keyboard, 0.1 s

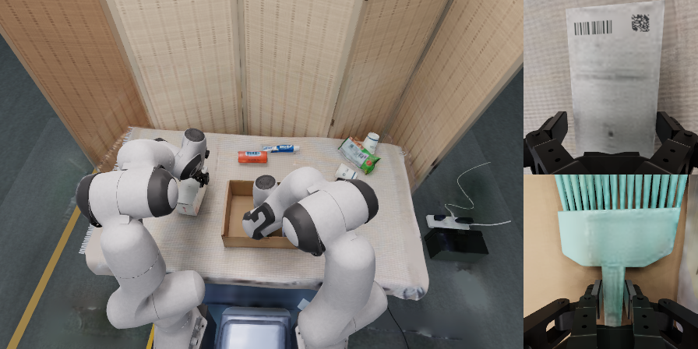R 32 1220 584, 3 100 -1, 100 -3 -8, 22. L -287 1146 748, -21 98 4, 95 22 -21, 85. Camera 1255, 1 82 57, 100 -1 0

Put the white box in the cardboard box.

R> r1 s1 z11 L> f3 k1 l3
